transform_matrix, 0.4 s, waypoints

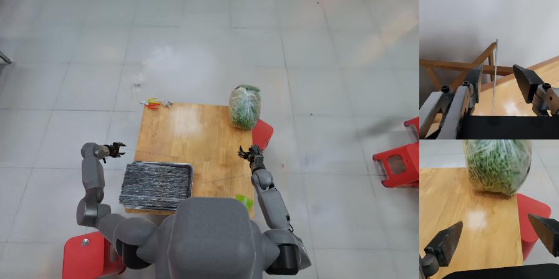R 545 -207 126, 82 13 -56, 17 -99 0, 88. L 509 570 29, 40 -19 -90, 90 -10 42, 42. Camera 43 10 1360, 39 1 -92, 6 -100 1
right matrix: 0.555 0.166 0.815 0.545 0.097 -0.986 0.134 -0.207 0.826 0.004 -0.563 0.126; gripper: 0.088
left matrix: 0.165 0.903 0.397 0.509 0.978 -0.097 -0.186 0.570 -0.129 0.419 -0.899 0.029; gripper: 0.042

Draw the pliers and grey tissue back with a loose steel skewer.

left matrix: 0.160 0.903 0.399 0.527 0.979 -0.092 -0.184 0.561 -0.129 0.420 -0.898 -0.013; gripper: 0.025
